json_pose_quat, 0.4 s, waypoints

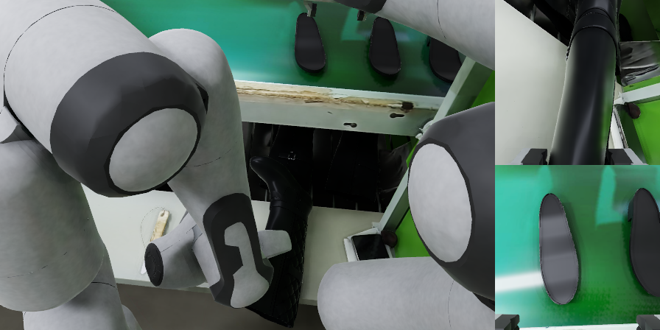R 491 -165 474, 30 -5 -95, -15 -99 1, 76. L 212 -48 81, 39 -70 -60, -8 -67 73, 38. Camera -182 11 841, 64 -2 -77, -1 -100 2
{"right": {"position": [0.491, -0.165, 0.474], "rotation": [0.014, 0.985, -0.074, 0.153], "gripper": 0.076}, "left": {"position": [0.212, -0.048, 0.081], "rotation": [0.401, 0.893, 0.043, 0.197], "gripper": 0.038}}

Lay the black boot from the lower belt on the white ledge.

{"right": {"rotation": [0.014, 0.985, -0.074, 0.154], "gripper": 0.078}, "left": {"position": [0.212, -0.048, 0.072], "rotation": [0.401, 0.894, 0.042, 0.197], "gripper": 0.027}}
